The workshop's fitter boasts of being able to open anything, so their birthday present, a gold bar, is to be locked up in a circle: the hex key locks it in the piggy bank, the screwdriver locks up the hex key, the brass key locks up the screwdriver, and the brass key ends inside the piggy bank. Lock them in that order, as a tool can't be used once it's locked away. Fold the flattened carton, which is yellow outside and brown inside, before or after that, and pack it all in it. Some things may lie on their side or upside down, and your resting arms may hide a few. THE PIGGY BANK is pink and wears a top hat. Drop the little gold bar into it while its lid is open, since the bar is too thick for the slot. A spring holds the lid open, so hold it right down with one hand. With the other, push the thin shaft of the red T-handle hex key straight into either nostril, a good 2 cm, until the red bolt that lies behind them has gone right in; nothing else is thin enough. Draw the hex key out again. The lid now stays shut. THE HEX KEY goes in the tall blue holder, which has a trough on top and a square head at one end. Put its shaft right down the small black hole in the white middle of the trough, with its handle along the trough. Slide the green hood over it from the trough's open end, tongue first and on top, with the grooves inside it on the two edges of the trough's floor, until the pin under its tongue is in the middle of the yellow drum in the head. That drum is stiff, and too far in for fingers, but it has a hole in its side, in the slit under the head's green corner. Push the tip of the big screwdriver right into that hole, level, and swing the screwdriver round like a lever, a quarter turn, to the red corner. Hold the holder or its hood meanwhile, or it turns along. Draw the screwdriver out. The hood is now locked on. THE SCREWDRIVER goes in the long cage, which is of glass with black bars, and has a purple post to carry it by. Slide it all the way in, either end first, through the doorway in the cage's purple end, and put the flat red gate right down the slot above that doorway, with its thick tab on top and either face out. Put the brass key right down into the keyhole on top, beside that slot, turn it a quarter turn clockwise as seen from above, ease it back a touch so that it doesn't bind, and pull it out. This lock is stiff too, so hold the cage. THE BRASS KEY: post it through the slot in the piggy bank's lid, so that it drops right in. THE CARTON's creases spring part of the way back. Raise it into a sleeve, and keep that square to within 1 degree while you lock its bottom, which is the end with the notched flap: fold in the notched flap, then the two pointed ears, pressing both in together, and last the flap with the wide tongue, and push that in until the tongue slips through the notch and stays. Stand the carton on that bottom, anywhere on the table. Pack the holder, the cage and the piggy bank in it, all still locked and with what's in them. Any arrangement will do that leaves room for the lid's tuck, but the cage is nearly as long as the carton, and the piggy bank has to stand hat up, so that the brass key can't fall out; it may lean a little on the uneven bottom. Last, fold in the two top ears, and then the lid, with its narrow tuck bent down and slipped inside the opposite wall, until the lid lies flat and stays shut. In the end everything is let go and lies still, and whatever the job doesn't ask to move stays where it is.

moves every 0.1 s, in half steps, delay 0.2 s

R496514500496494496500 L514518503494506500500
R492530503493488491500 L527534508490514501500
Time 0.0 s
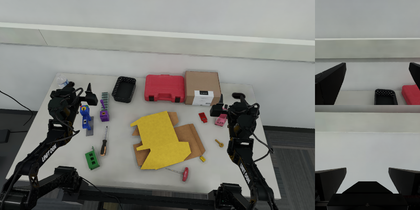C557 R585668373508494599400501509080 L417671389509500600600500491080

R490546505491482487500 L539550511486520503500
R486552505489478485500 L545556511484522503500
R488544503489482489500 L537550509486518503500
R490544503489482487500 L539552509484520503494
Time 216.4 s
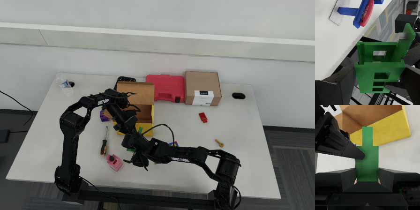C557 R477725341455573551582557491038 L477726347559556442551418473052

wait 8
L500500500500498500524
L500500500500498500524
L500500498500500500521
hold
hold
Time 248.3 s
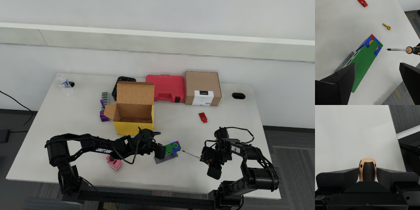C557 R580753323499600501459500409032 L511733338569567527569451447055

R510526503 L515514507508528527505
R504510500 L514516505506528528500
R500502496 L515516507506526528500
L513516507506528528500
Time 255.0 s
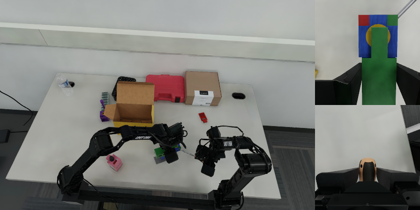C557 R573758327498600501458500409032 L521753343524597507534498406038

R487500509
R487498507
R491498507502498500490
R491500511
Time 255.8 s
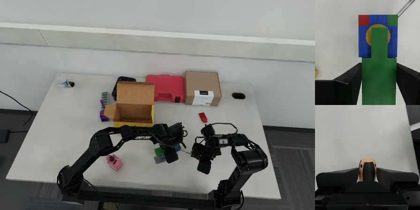C557 R570758331498600501463500407032 L521753343524597507534498406038

R511498543502472498490
R511498543500470498490
R510498545500470500490
R506498546500470500490
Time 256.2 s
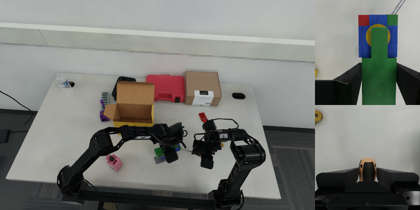C557 R571758339498600501480500402032 L521753343524597507535498406038

R504498546500470500490
R500498548502468500490
R498498546502468498490
R496498546502468498490
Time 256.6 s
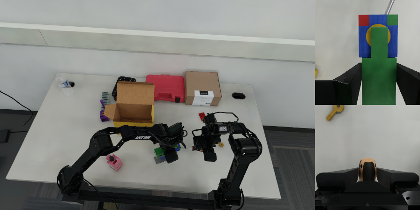C557 R572758349498600500504500400032 L521753343524597507535498406038

R494498547500470500490
R489498545500468500490
R488498545500468500490
R486498545500468500490
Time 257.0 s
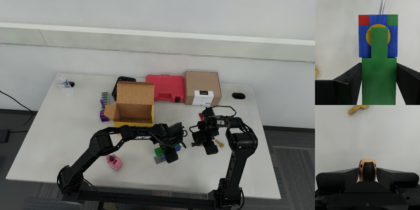C557 R571758357498600500523500403032 L521753343524597507535498406038

R483496543502470498490
R481496542502470498490
R477498540500468500490
R477500538500468500490
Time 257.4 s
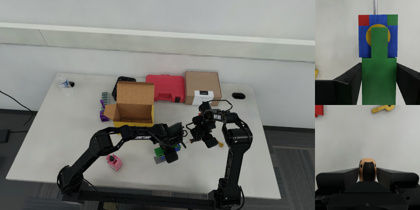C557 R568758365498600500543501410032 L521753343524597507535498406038

R473498538500468500490
R471498536500468500490
R471498534500470500490
R469498535500470500490
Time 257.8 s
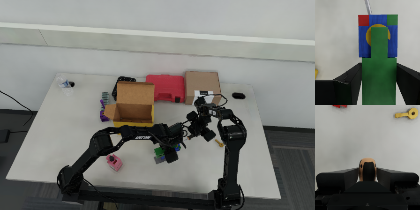C557 R563758373498600499562501421032 L521753343524597507535498406038

R466498533502468498490
R464498531502468500490
R464498527500470500490
R462496525500470500490
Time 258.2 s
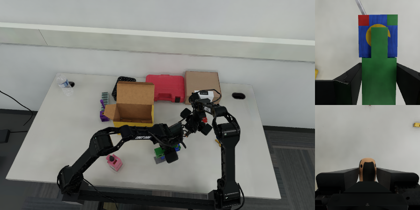C557 R556758380498600499577501436032 L521753343524597507535498406038

R462496523500472500490
R466498521500474500490
R469498518502476500490
R471496514502478500490
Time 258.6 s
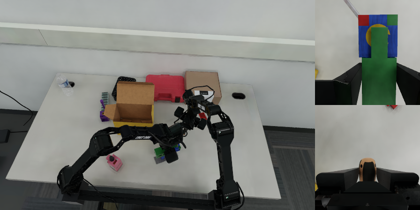C557 R549758385498600498589501454032 L521753343524597507535498406038

R481498508500486500490
R484500505500488500490
R483498507500488500490
R483498507500488500490
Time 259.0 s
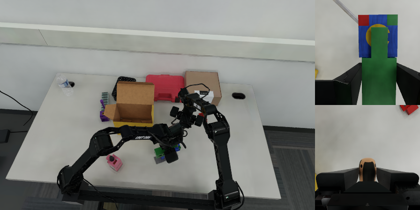C557 R545758386498600499592501462032 L521753343524597507535498406038

R488498505502492500490
R490498501500494500490
R490500503500494498490
R488498505500492500490
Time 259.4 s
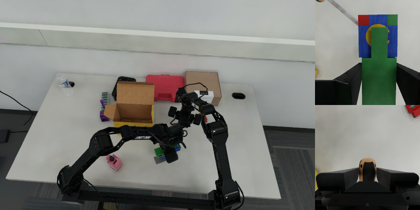C557 R543758387498600499595502468032 L521753343524597507535498406038

R488498503500492500490
R488498501500492500490
R490500503500492500490
R492498503
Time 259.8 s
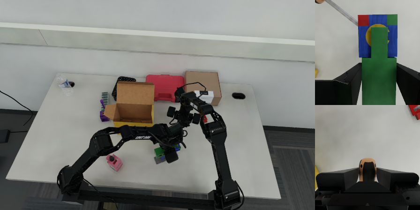C557 R541758388498600498596501472032 L521753343524597507535498407038

R494500500
R496498500
R496500498
R496498498
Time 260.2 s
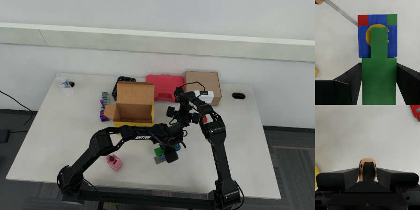C557 R541758388499600498596501473032 L521753343524597507535498406038

hold
R496500498
R496500498
R496500498
R494498498
R496498500
R496500498
R496500500
R496500498
R496498498
R496500498
R496498500
R496498498
R494500498
hold
R496500498
R496500498
R502500498500502500490
R508500495500506500490
R512498499500510500490
R514500503500510500490
R515500511500508500490
R512498519
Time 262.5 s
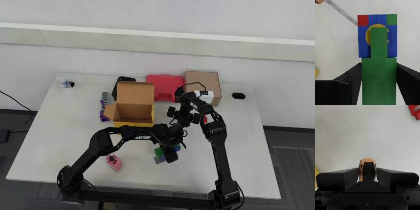C557 R542758387499600498595500470032 L521753343524597507535498406038

R510494529
R510496531
R511496533
R515498533
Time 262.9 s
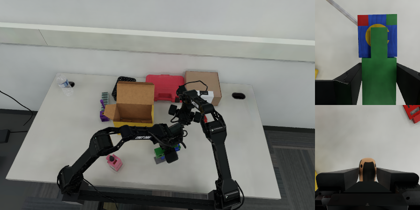C557 R544758392498600498595501468032 L521753343524597507535498406038

R512498525
R510498519
R505498518
R507498517
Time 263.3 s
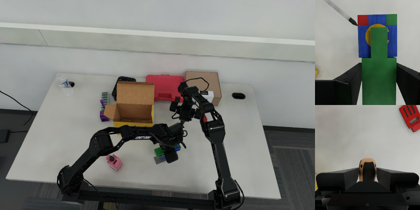C557 R545758397498600498595501468032 L521753343524597507535498406038

R509498513
R507498511
R507498509
R507500509
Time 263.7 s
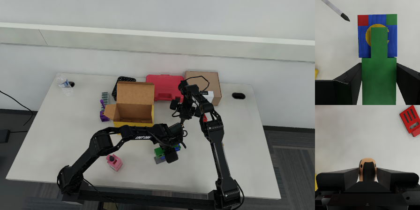C557 R546758400498600498595501468032 L521753343524597507535498406038

R505500512
R505498510
R504498506
R504498504
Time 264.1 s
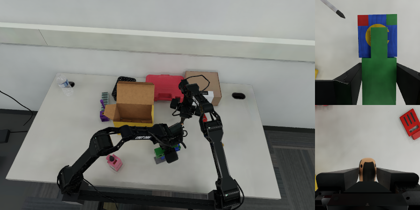C557 R547758401498600498595501468032 L521753343524597507535498406038

R504498502
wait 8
L496482500
L492464505500502502490
L477440508500506504490
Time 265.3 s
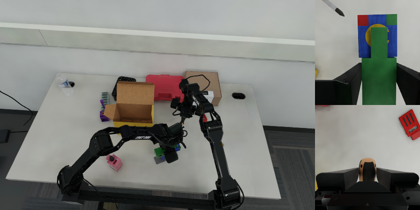C557 R547758402498600498595501468032 L520753343524597507535498406038

L469418510502510504490
L453408514502514504490
L441404515502516506490
L433404511500516506490
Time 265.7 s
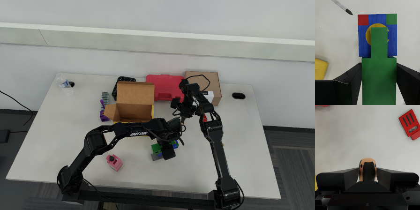C557 R547758402498600498595501468032 L514739344521598505528499404038

L431406509500516506490
L429412520502514504490
L432416531504514504490
L434422547504512502490
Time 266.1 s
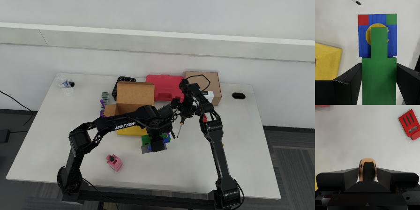C557 R547758402498600498595501468032 L501721347517599502518499402038

L436426557504510500490
L433428563506508498490
L431428562508508497490
L426432558508508499490
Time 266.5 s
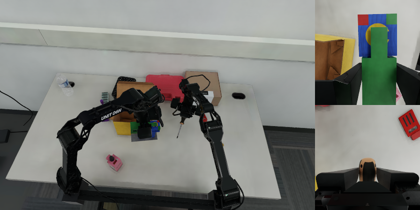C557 R547758402498600498595501468032 L488707358517598503511501401038

L428436554508508499490
L447460560508508497490
L467482565508512495490
L491508561508512495490
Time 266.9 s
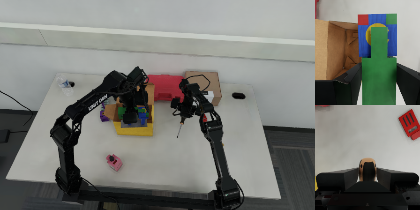C557 R547758402498600498595501468032 L475695370519598506505505400038

L506518552506510496490
L513520541506506498490
L511514533506506496490
L506508520
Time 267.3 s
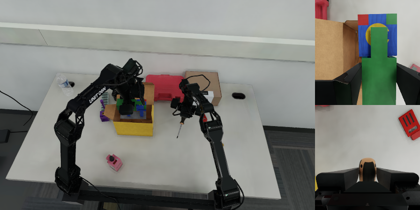C557 R547758402498600498595501468032 L475699381522597507498508400038

L503504518
L505502516504502498490
L503506516
L503504512502504498490
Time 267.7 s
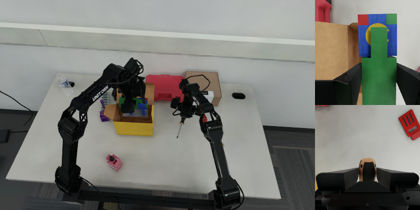C557 R547758402498600498595501468032 L476702384523597508497509401038

L503502512
L505500510
L503502510
L501500508504500500490
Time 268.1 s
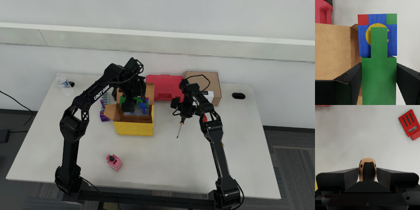C557 R547758402498600498595501468032 L477704387524597508495510401038

L500498506
L500498506
L500496504
L500496502
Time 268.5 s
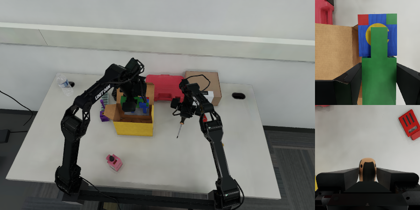C557 R547758402498600498595501468032 L477705388524597509495511401038

L500492502
L500494500
L500494502
L500494500
L498494502
L500494500
L498494502
L500496502
L500494500
L500494500
L498494502
L500494500
L500494502
L500494502
L500494500
L500500502502502498490
L500510502
L498520504
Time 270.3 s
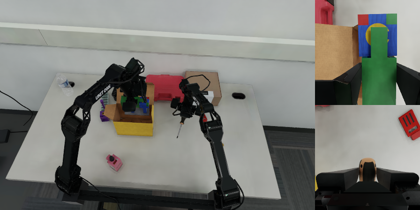C557 R547758402498600498595501468032 L477705388524597509494511401038

L498530502500500498490
L498540506498500498490
L502542506496500498490
L500544506494500498490
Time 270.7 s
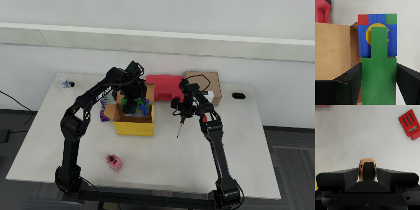C557 R547758402498600498595501468032 L477712388525596508494510401038

L500544506494500498490
L502544506494500500490
L500546506494500500490
L502544506494502498490
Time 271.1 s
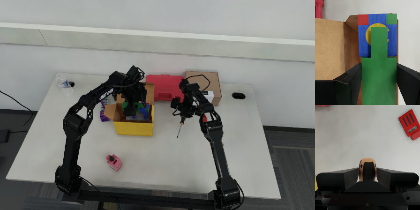C557 R547758402498600498595501468032 L477723389525597503494504400038

L502544506494500498490
L506544506
L508546503496500500490
L512544505
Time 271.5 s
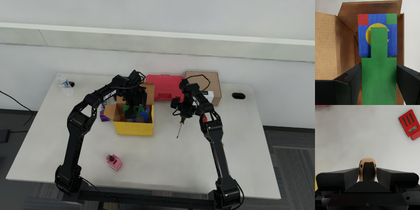C557 R547758402498600498595501468032 L478733390525597499494500400038

L514538505
L508520503500500500490
L508518501
L508518503
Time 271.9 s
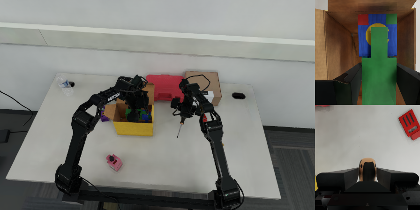C557 R547758402498600498595501468032 L480740390525597497493499400038

L504516504500500498490
L502510504
L502510504
L502506502
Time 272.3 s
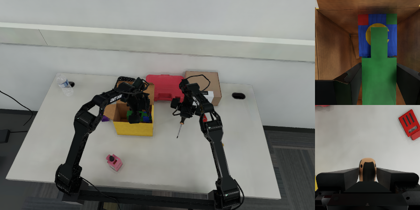C557 R547758402498600498595501468032 L480744390525597496493498400038

L502506502
L500508502
L500508502
L500506502
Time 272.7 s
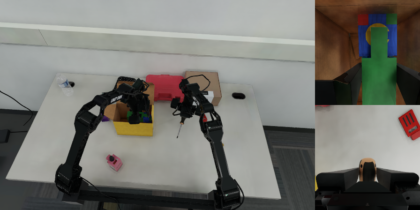C557 R547758402498600498595501468032 L481746390525597496493498400038

L500502504
hold
hold
hold
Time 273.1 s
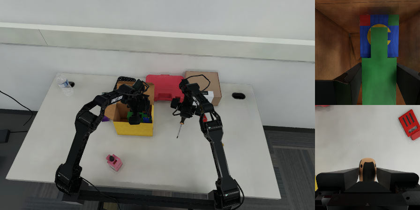C557 R547758402498600498595501468032 L481748390525597497493498400038

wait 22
L500500500500500500514
L500500500498500500510
L500500500500500500508
hold
L500504498
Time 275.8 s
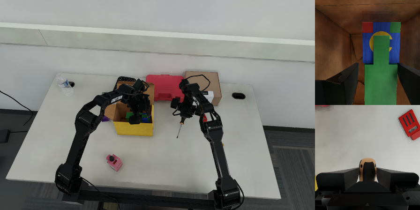C557 R547758402498600498595501468032 L481747390526597497493498400047

L500504498
L500504498
L498504498
hold
L498504498
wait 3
